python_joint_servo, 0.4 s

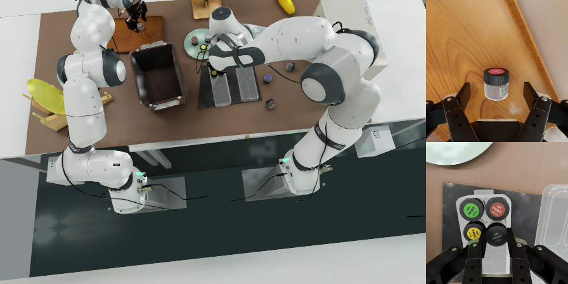R joints 23 9 12 -124 -4 132 38, 444 -87 51, -1 0 -100, 3 -100 0, 33. L joints -11 51 -4 -59 4 111 -68, 767 297 26, 0 0 -100, 84 -54 0, 77. Camera -209 7 1086, 28 -2 -96, -10 -99 -1
right.servo_j([0.404, 0.161, 0.214, -2.163, -0.065, 2.306, 0.659])
right.gripper.move(0.033)
left.servo_j([-0.186, 0.897, -0.074, -1.021, 0.067, 1.941, -1.183])
left.gripper.move(0.077)

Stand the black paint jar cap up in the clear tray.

right.servo_j([0.404, 0.160, 0.213, -2.162, -0.066, 2.307, 0.664])
right.gripper.move(0.005)
left.servo_j([-0.186, 0.889, -0.074, -1.033, 0.066, 1.944, -1.184])
left.gripper.move(0.073)
